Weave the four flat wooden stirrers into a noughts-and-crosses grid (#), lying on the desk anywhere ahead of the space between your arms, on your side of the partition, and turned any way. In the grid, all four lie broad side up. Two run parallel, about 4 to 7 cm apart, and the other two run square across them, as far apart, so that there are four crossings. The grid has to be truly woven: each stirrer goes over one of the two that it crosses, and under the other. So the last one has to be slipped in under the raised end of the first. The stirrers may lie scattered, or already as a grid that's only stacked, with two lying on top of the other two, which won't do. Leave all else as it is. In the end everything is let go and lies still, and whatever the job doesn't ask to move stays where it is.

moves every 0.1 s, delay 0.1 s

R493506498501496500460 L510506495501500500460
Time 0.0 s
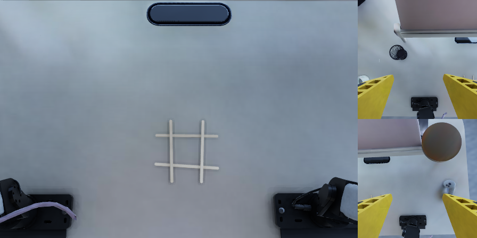C573 R584598323502588548600500497094 L407597321500589545600500500094

R486512495502491500460 L520512490502500500460
R479515492504487500466 L529515484505500500465
R472513490506483500483 L531512481507498500483
R470512490506481500492 L531512479507497500492
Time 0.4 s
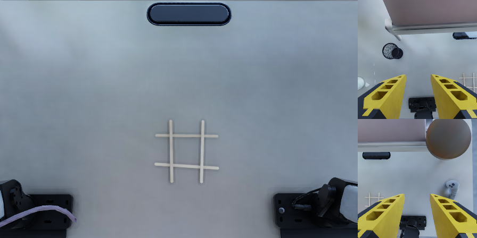C573 R580605321498588548600499505038 L417603317502589546600500495038

R477507493505485501500 L520508486505495500500
R478509494505485501500 L518510487505494500500
R475511494506484501500 L521513488506494500500
R471515492505482501500 L527516483506495499500
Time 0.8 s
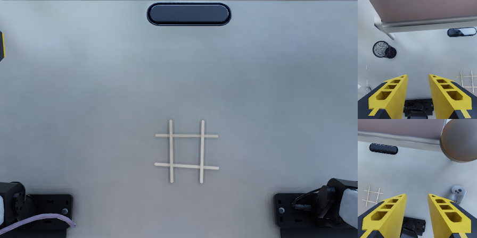C573 R572611318489586550598500522038 L428610311503587549600501492038

R477508494505486501500 L517509488506493499500
R477509494505485502500 L516509489506492499500
R475511493505484502500 L520511489507493499500
R471515491505482502500 L525515486507494499500
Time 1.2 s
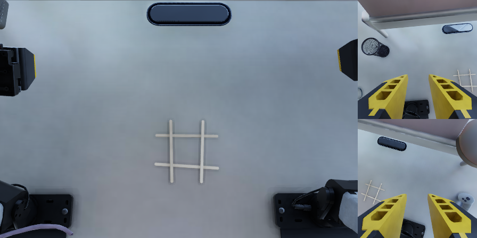C573 R566617315481584550594500535038 L438615306504586551599502490038

R478509493505486502500 L515509491507492499500
R478509493504486502500 L515509492508491498500
R475510493505484503500 L519510492509491498500
R471515491505481503500 L525513488509492498500
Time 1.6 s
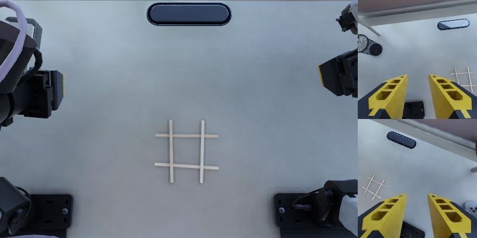C573 R559622312473583549588500548038 L447621301503584555599503489038

R478509493504485503500 L516508494508491497500
R477509492504485503500 L517509495508491497500
R475511493505484503500 L521511493508492497500
R471515490505482503500 L528516489508493498500
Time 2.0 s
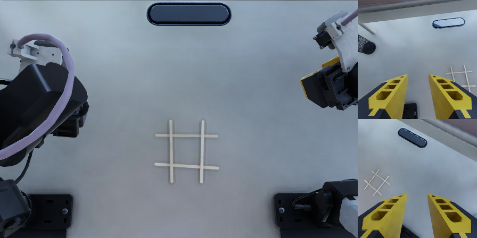C573 R554627310466581547581500558038 L454625297503582558599503490038

R478510492504486503500 L519511494507493497500
R478509491504486503500 L520510494508492496500
R476511492504484504500 L524510492509493496500
R472515489504482504500 L530515489509495497500
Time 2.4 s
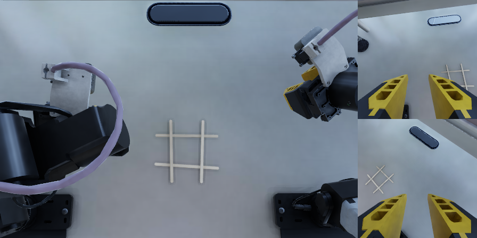C573 R547632308458580544572500569038 L463630293502579561600504491038

R478510491503486504500 L520511494508494496500
R478509491503485504500 L520510494508494495500
R475510492504484504500 L525511491508495496500
R472515489504482505500 L532515488508497497500
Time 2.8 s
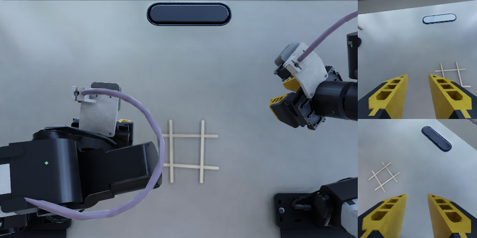C573 R541637305450578539562500579038 L471637289501576565600505492038

R478511490502486504500 L524509492507497496500
R479511489502486504500 L527505493508496493500
R475512490502484504500 L532505491508497492500
R473517488502482504500 L540509487508498493500
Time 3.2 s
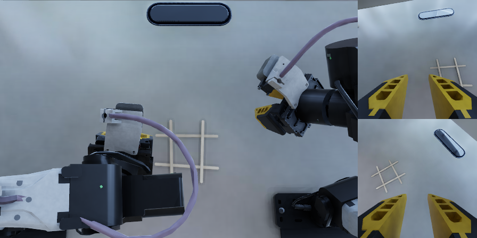C573 R534643302442575532548499588038 L480645284499573568599508493038

R479512490501486504500 L531503491507498493500
R479513489501485504500 L532502491507498492500
R476513489502484505500 L536503490508498492500
R473517487501482505500 L542509486508499493500
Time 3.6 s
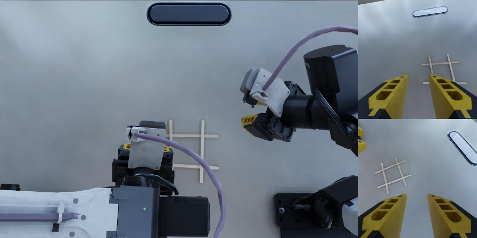C573 R527649300436573525536500593038 L489650280500570571599508493038

R480512488500485504500 L532506490507498494500
R480512487500485504500 L532505490507498493500
R476512488501484505500 L537505488507499492500
R474516486500482505500 L540509485508500493500
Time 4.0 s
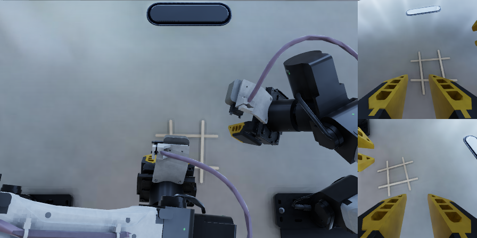C573 R522654297432571517524500597038 L497654276500568574600507493038

R480512487499485504500 L531506489507500494500
R483509488500487504500 L528504491506499494500
R483506490501488505500 L526501492506499494500
R485507490500489504500 L525502492505500495500
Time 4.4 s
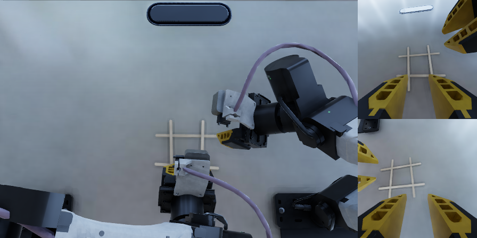C573 R517658295429570508512501599038 L505659273501565576600505494038

R488506490500490503500 L519501493505500495500
R491506492500493503500 L513502497504500496500
R493506494500495503500 L510502499504500496500
R495507495500496503500 L508503499504500496500
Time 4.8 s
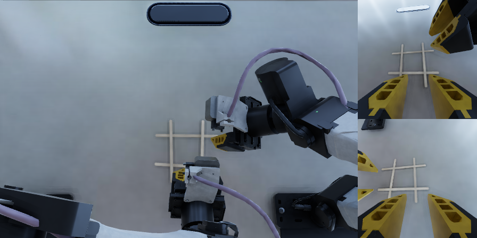C573 R515662294428569505507501600038 L508661271501564577600505494038

R496506495500496502500 L508503499503500497500
R496505495499496502500 L508504499503500496500
R496505495500497502500 L508505499503501496500
R496505495500497503500 L507505500503501497500
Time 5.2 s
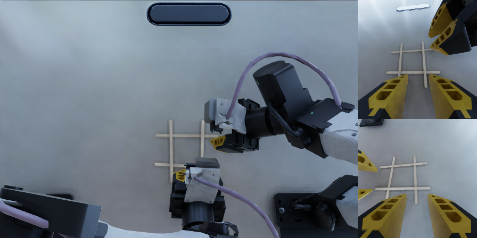C573 R515664293428569504506501600038 L509663271502564577600504494038

R497503495500497502500 L504503500503501498500
R497501495499497502500 L502502500504501499500
R496498496500497502500 L501501501504500500500
R496498496500497502500 L501501501504500500500
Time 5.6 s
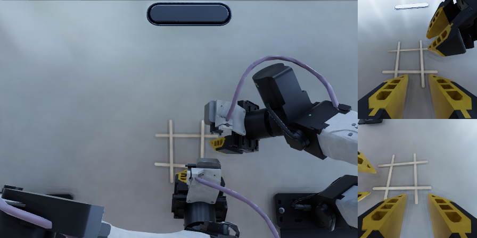C573 R515665293428569504506501600038 L510664271503564577600503494038

R496498497500497502500 L502501500503501499500
R496498497500497502500 L503499500503501498500
R496498497500497502500 L502498500503501499500
R496497497500497503500 L502498500503501499500
R496497497500497503500 L502498500503501499500
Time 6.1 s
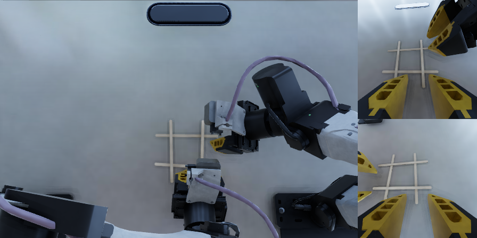C573 R515665293428569503506501600038 L509664271502564577600503494038

R496497497500498502500 L502498500503501499500
R497498498 L502498500503501499500
R497498498 L503498500503501498500
R497498498 L503499500503501498500
R497498498 L502498500503501499500
R497498498 L502498500503501499500
R497498498 L502498500503501499500
R497498498 L502498500503501499500
R498498499 L502498501503501499500
